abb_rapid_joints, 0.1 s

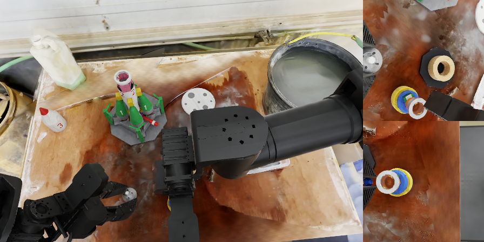R joints -91 -33 96 -131 3 10 88, 262 3 145, 0 0 -100, -1 100 0, 11. L joints -90 85 -92 -154 108 54 28, 255 127 137, 29 -39 -87, -81 -59 -1, 35. Camera 155 -5 761, 44 -3 -90, -7 -100 0
T_ROB_R: MoveAbsJ [-90.9,-32.9,96.2,-130.6,3.1,9.8,87.6], vmax, fine, tool0;
T_ROB_R: g_MoveTo 10.8;
T_ROB_L: MoveAbsJ [-89.7,85.4,-91.6,-154.4,108.5,54.2,28.3], vmax, fine, tool0;
T_ROB_L: g_MoveTo 35.4;

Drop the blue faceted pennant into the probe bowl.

T_ROB_R: MoveAbsJ [-90.2,-32.6,97.6,-132.5,4.5,12.3,86.8], vmax, fine, tool0;
T_ROB_R: g_MoveTo 0.0;
T_ROB_L: g_MoveTo 0.0;
